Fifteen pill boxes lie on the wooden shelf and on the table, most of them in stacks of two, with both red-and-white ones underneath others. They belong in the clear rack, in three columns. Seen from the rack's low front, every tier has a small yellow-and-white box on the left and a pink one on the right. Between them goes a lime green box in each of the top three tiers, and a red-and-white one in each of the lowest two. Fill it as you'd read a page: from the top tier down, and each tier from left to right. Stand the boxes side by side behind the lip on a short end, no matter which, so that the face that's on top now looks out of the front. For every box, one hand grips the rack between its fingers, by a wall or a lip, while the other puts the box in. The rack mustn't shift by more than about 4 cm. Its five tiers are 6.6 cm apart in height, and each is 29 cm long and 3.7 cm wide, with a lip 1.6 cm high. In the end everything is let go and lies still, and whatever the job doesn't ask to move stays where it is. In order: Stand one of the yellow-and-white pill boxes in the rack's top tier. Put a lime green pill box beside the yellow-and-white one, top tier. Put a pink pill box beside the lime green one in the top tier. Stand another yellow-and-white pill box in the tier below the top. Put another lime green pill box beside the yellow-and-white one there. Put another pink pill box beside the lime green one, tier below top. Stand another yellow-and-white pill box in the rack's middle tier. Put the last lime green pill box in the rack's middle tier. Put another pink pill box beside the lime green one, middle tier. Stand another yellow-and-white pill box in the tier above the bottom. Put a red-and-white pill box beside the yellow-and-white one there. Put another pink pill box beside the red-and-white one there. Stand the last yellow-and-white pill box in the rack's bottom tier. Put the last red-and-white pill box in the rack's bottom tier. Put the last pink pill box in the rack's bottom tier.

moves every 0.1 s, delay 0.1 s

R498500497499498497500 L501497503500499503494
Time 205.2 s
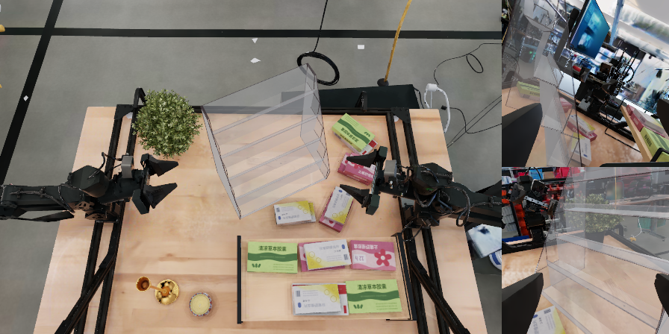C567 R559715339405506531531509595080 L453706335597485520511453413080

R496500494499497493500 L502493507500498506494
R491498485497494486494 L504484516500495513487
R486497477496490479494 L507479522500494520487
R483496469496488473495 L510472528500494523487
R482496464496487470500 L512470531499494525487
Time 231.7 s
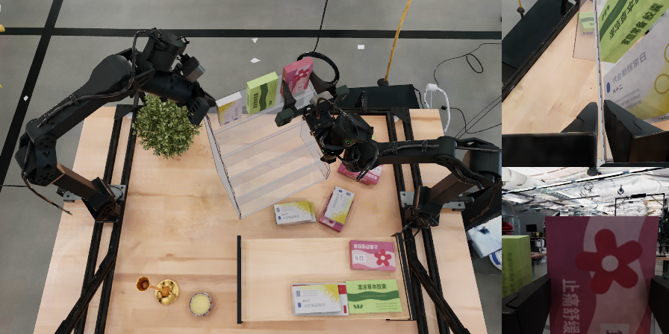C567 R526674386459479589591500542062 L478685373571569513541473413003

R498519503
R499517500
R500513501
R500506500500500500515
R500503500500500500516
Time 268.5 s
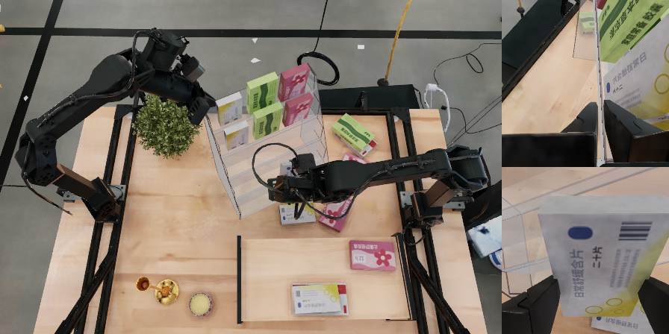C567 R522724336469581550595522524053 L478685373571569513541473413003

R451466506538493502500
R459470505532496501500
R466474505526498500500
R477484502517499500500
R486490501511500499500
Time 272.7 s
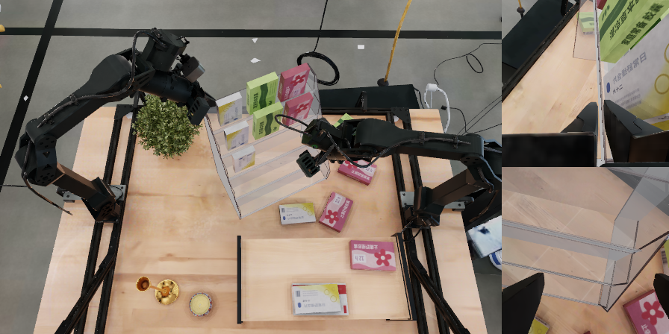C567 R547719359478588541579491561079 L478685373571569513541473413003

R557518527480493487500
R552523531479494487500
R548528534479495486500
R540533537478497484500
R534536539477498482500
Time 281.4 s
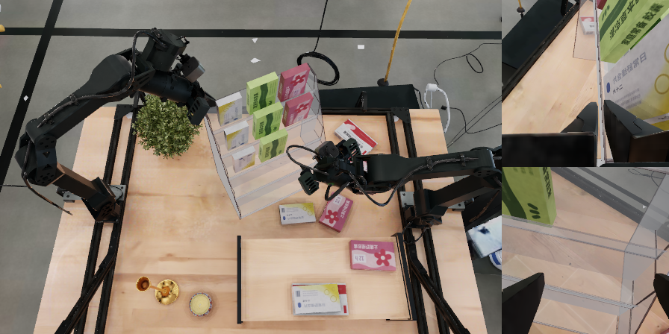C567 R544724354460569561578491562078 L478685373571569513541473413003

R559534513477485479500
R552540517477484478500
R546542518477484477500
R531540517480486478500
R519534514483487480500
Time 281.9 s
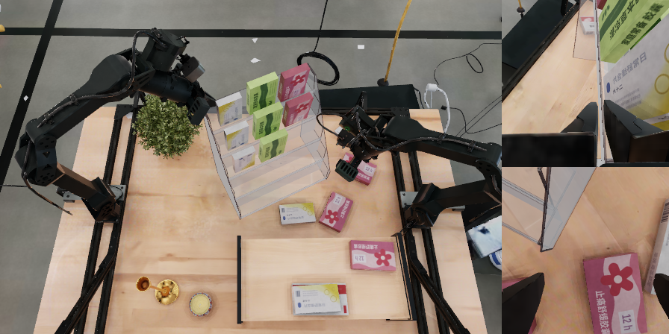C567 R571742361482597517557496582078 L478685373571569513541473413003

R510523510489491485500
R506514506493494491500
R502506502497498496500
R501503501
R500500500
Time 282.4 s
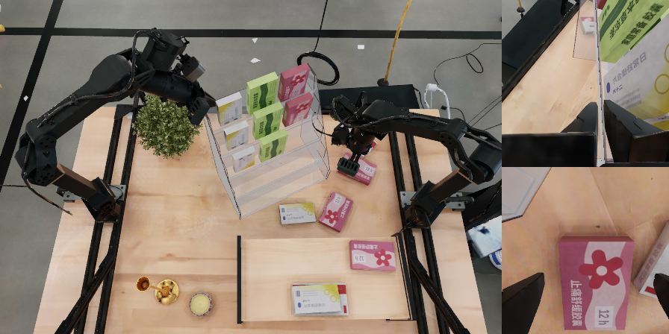C567 R576750364499600500547500588078 L478685373571569513541473413003

hold
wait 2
R499505501
R500510501
R500516500
R500519501
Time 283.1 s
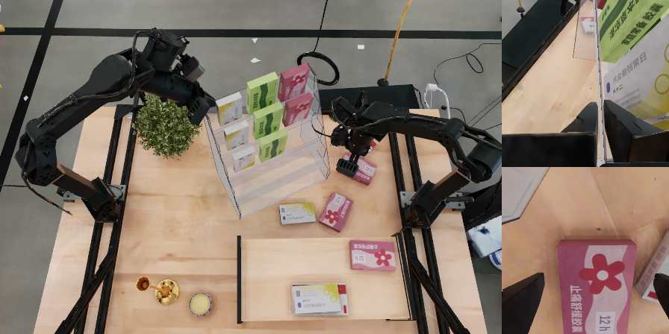C567 R576753364499600500547500588078 L478685373571569513541473413003

R500520501
R500519500
R501515500
R501511500
R501506499500500500494
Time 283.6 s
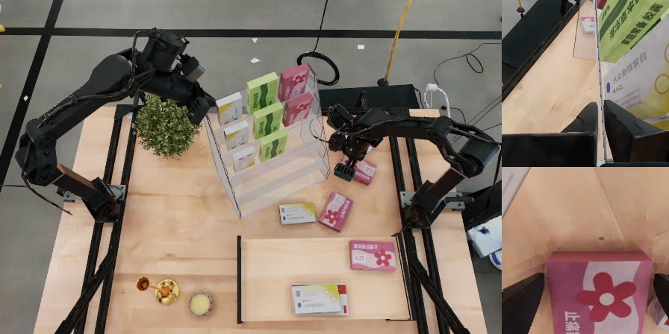C567 R576761364499600500547500588078 L478685373571569513541473413003

R501503500500500500494
R500501500500500500487
R500501499500500500487
R500501499500500500487
R501501500500500500487
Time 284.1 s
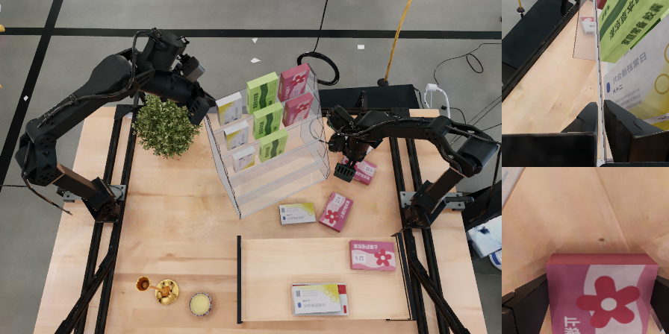C567 R576762364499600501547500588064 L478685373571569513541473413003

R501501499499500499487
R501501500499500499487
R501501500500500500494
R500500500500500500494
R500500500500500500494
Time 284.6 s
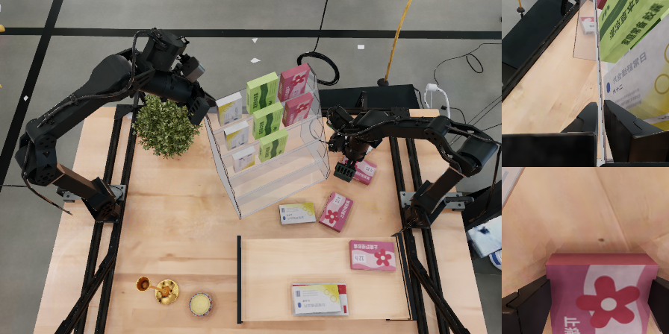C567 R576762365499600500547500588062 L478685373571569513541473413003

R501501500500500500504
hold
hold
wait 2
R500494499
R501487499
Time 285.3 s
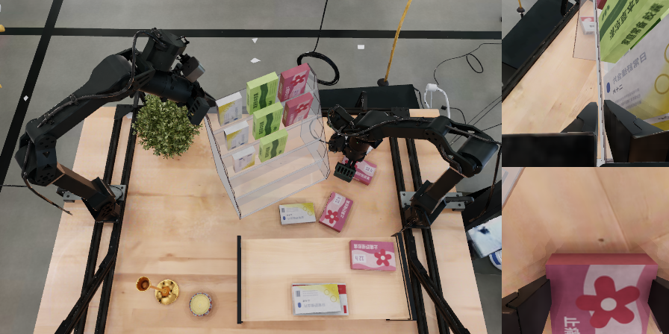C567 R576762365499600501547500588062 L478685373571569513541473413003

R499475501502501501500
R500469501504501502500
R498463503515504509500
R498460503525508514500
R494456502532509518500
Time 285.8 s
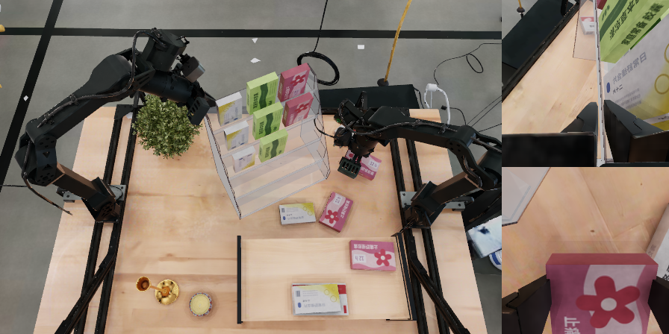C567 R576748365492599514551492586062 L478685373571569513541473413003

R492454501535508518500
R487453499535507521500
R483452497534506523500
R474452493532505526500
R468451489530503528500
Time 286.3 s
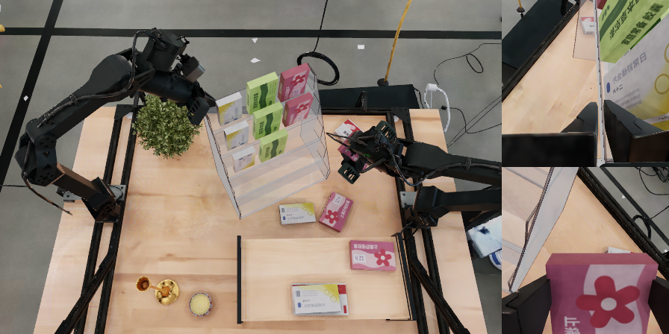C567 R568726365467566568567466566062 L478685373571569513541473413003

R465453486526504529500
R465456484522505528500
R466463486516505526500
R468469489511505524500
R469476495506504522500
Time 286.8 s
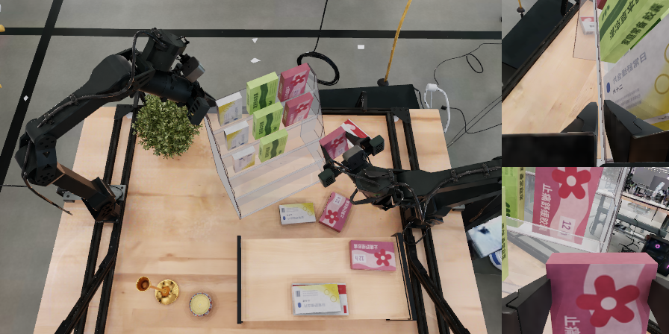C567 R550705359454514588585478548062 L478685373571569513541473413003

R468480498504503521500
R476486501502502516500
R484491501501502511500
R493496501500501506500
R498498500
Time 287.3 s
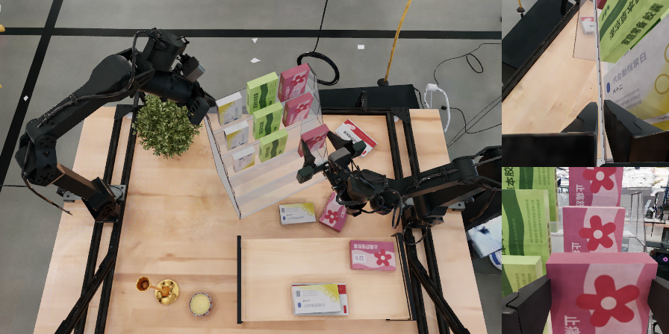C567 R538698358457496590590499543062 L478685373571569513541473413003

hold
hold
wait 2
R497499504
R495500509501501500500
R492501514
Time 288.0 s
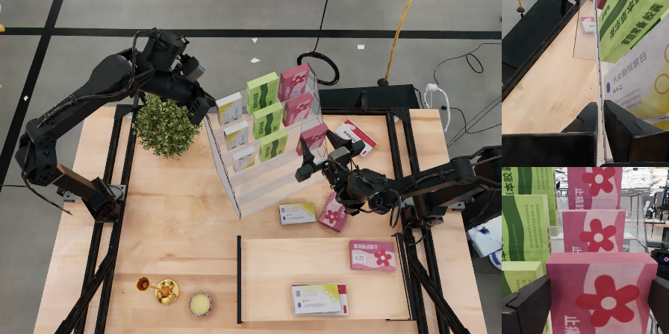C567 R538698360457496590590501543062 L478685373571569513541473413003

R491502516
R491504517
R492506517
R494511513
R496515509
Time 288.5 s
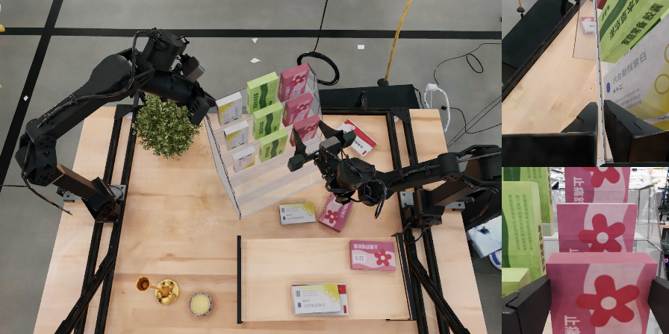C567 R534700367458496591591500542062 L478685373571569513541473413003

R498517503
R499516501
R500513500
R500509500
R499505500500500500515
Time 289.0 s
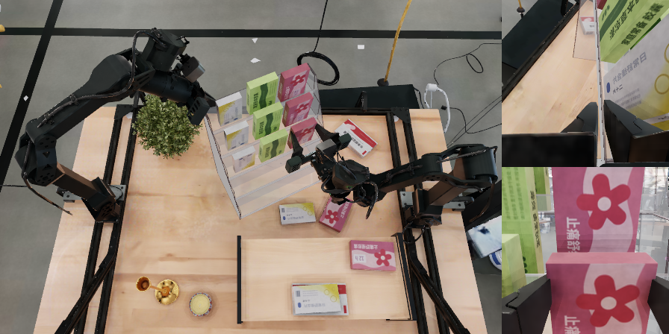C567 R533707369458496590591500542062 L478685373571569513541473413003

R500502500500500500515
R500503500500500499511
hold
hold
hold
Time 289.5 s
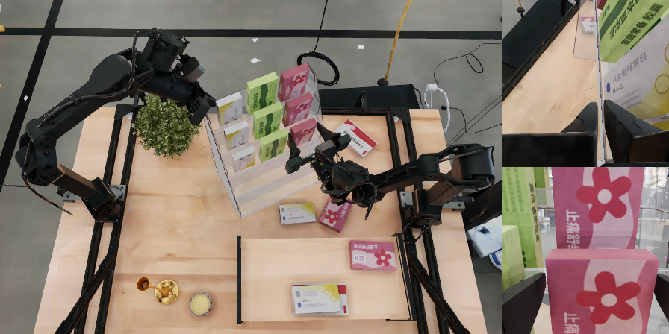C567 R533709369458496590591500542076 L478685373571569513541473413003

hold
R503499494
R506498487
R508499480500498499500
R509502478500497497500
R503516475498488492500
R497528474497480487500
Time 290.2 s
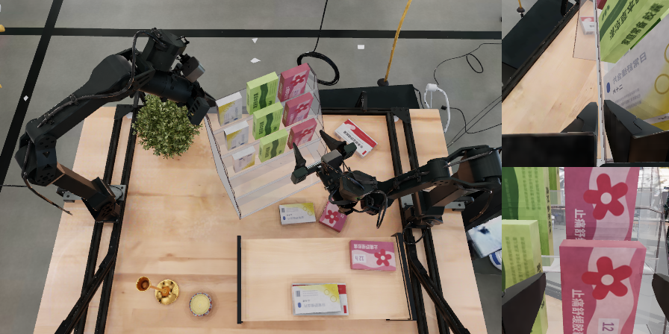C567 R536709361453497588588497547076 L478685373571569513541473413003

R494542469494472482500
R493548465493467479500
R494551462490465476500
R495552461488465475500
R497551461487467475500
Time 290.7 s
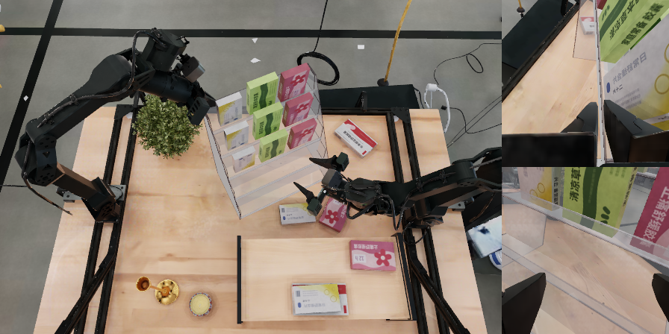C567 R534731344421530553550483585076 L478685373571569513541473413003

R499549460486467475500
R500541465487471478500
R501536469488475481500
R501523479492484488500
R501513486494490492500
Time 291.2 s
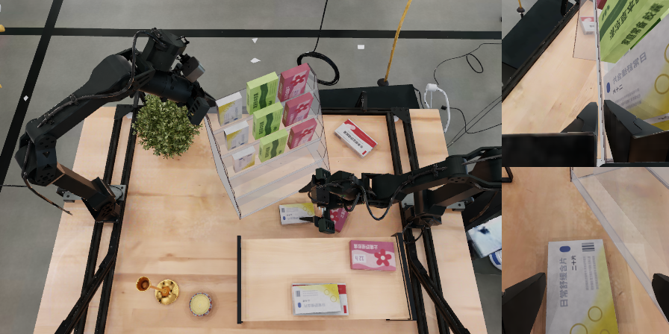C567 R534752327426567501499497600076 L478685373571569513541473413003

R500505494498496496500
R500502499
hold
hold
hold
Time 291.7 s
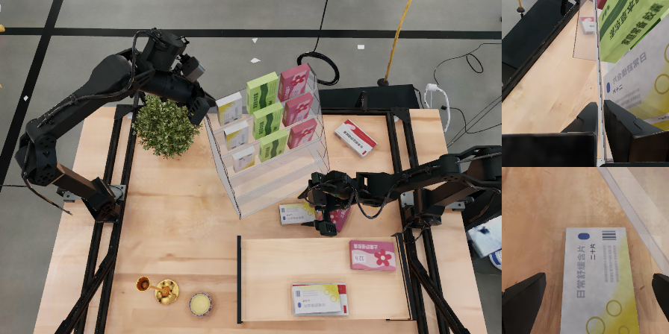C567 R535755324430571495493500600076 L478685373571569513541473413003

hold
R498503500
R497507500499500501500
R496512500
R496516500
R497513499
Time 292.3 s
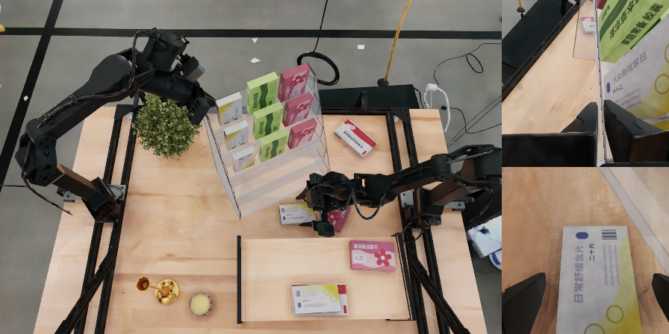C567 R533758324429570495493501600076 L478685373571569513541473413003

R498510499
R499506500501500499494
R499502500500500500494
R500501500500500500487
R500501500500500500487
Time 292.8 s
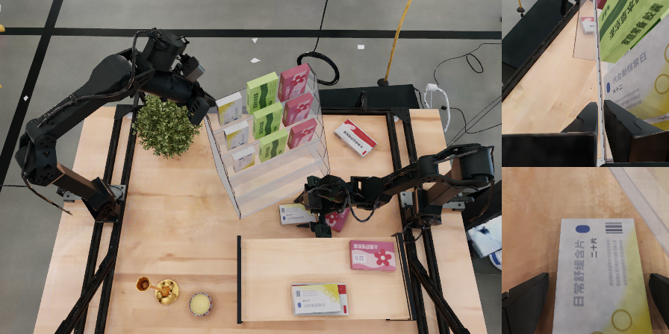C567 R532761324429570495493500600070 L478685373571569513541473413003

R500500500500500500487
R500500500500500500487
R500500500500500500487
R500500500500500500487
R501501500500500500487
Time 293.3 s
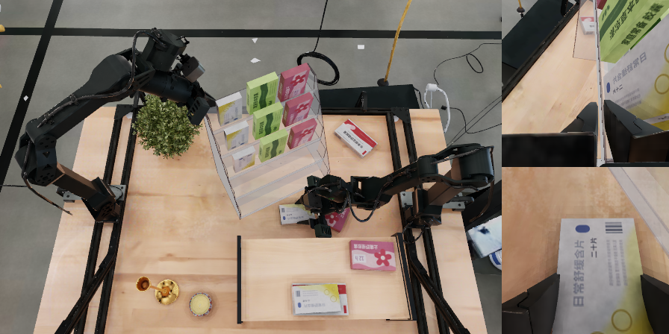C567 R532762324429570495493500600053 L478685373571569513541473413003

R500500500500500500494
R501494500500500500494
R501488499500500500494
R499485500504497499504
R496485501507495498500
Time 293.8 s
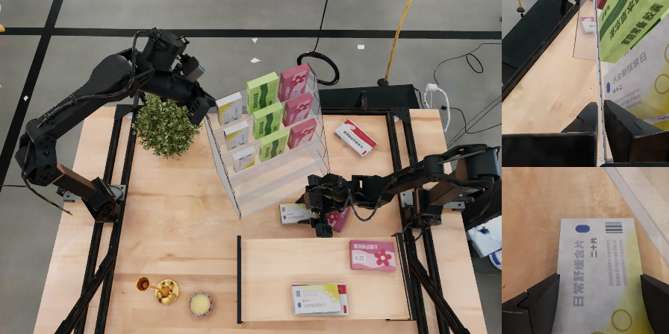C567 R533759324429570495493500600053 L478685373571569513541473413003

R491484503516487496500
R488484505524481494500
R485482506529477492500
R484482506530477490500
R482479506531477488500
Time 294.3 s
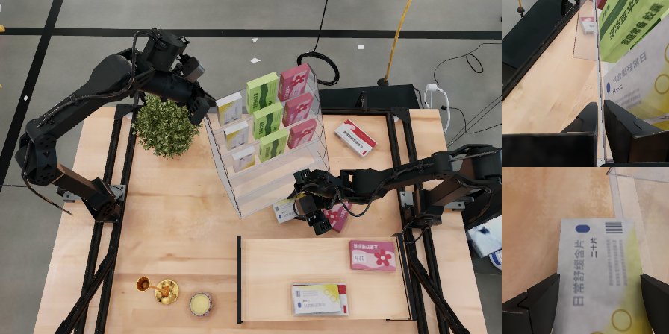C567 R527751326437578500463470588053 L478685373571569513541473413003

R482478505531477487500
R483476505530477486500
R483476505529477485500
R483475504529476484500
R483476504530476484500
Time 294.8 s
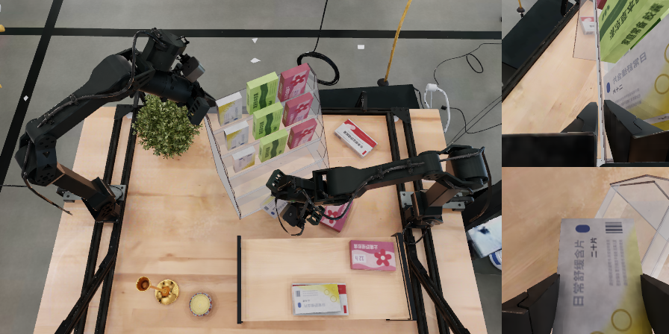C567 R518739329454587519424450541053 L478685373571569513541473413003

R483476503530477484500
R482477502530478484500
R483478501530480483500
R483480501531480483500
R485482501529482484500
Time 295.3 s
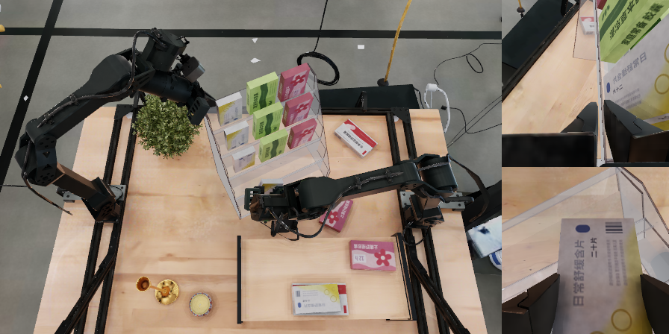C567 R508728330466581547406470484053 L478685373571569513541473413003

R485484500527484485500
R489488500519489489500
R493492499512493492500
R498497500505497497500
hold
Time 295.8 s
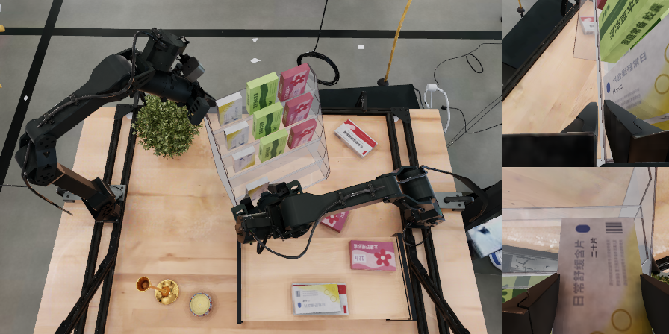C567 R502722330469569565409499458053 L478685373571569513541473413003

hold
hold
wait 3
R496500506
R494501512
R492502517501501500500
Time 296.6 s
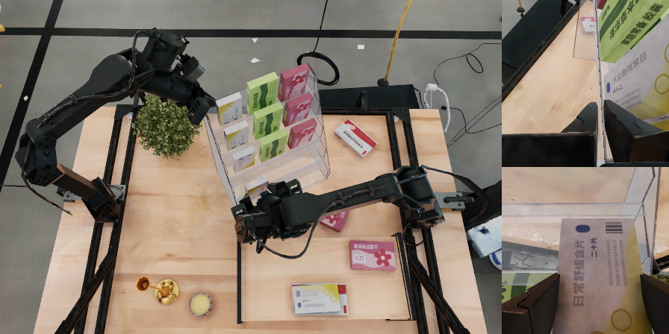C567 R502722332469569566409499458053 L478685373571569513541473413003

R491503519
R491508518
R491512516
R494518508
R498521502
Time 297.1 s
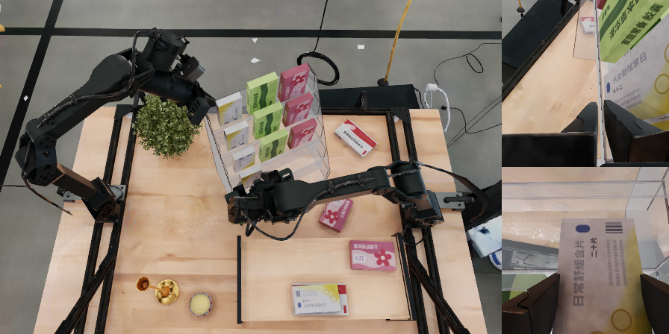C567 R498726340469568567409500458053 L478685373571569513541473413003

R500518500
R500513500
R499506499500500500516
R500503499500500499516
R500501499500500500511
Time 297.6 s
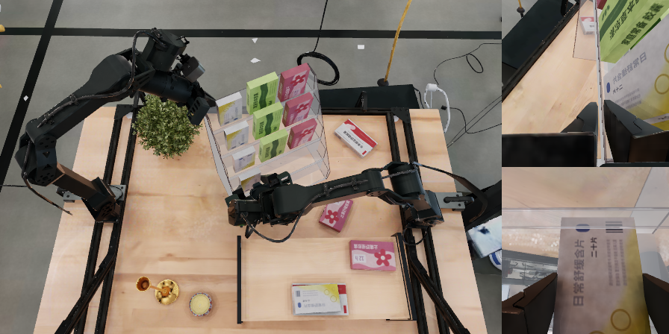C567 R498733340469568566409500458062 L478685373571569513541473413003

hold
hold
hold
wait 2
R502496496
R504492492
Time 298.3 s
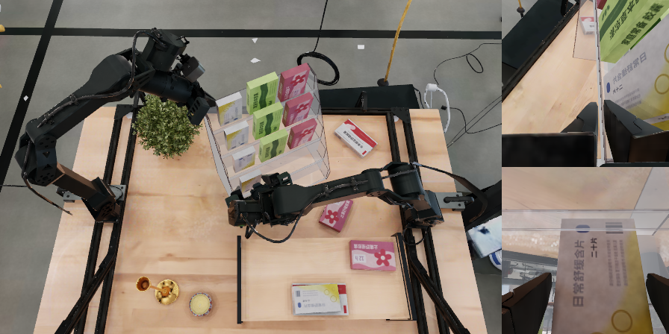C567 R498733340470568566409500458067 L478685373571569513541473413003

R508486486
R511483481499501500500
R521486488495507503500
R529492496491512505500
R542497506486520508511
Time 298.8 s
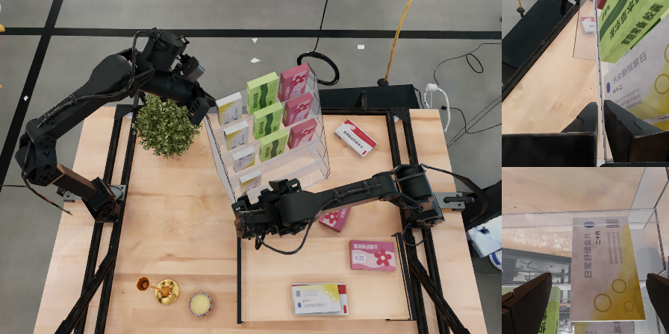C567 R504726334472570565407496464067 L478685373571569513541473413003

R552499510483526509511
R558501515481532510508
R559501517481535511500
R558501519481536511500
R556501521482536510500
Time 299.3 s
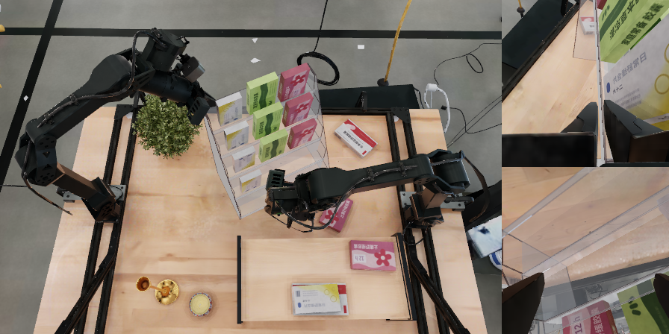C567 R531725340489584554405476518079 L478685373571569513541473413003

R554501522484537510500
R554502522485538509500
R551504522486538508500
R550505523487538508500
R547507526488539507500
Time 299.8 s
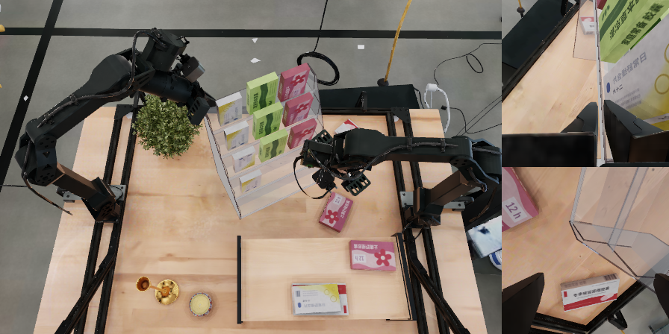C567 R558725351503594533442475578079 L478685373571569513541473413003

R544509527489540505500
R539513529488540503500
R536515531489540502500
R530520533489540497500
R525524534488539494500
